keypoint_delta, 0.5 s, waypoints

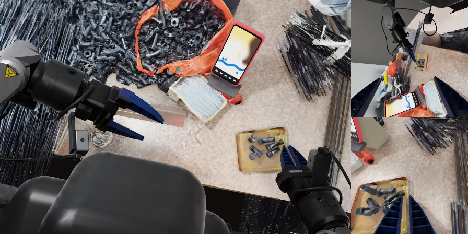R 276 1007 77, -15 64 76, 98 21 2, 11. L -56 821 112, 87 33 -37, -42 88 -22, 102. Camera 1032, 0 99 16, 100 0 0

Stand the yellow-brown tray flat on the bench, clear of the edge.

R507433460478497498526507498 L500500500498504499502496501
